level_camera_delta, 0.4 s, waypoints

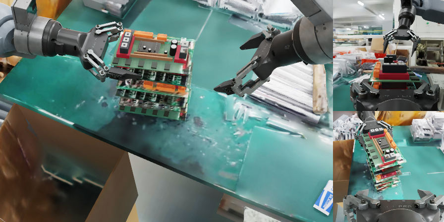R 110 545 438, -52 78 34, 51 -4 86, 103. L -41 573 487, 98 9 -19, -19 0 -98, 89. Camera 710, 0 84 54, 100 0 0

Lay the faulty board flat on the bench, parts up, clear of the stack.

R497497518495493498500 L501489500500500498477
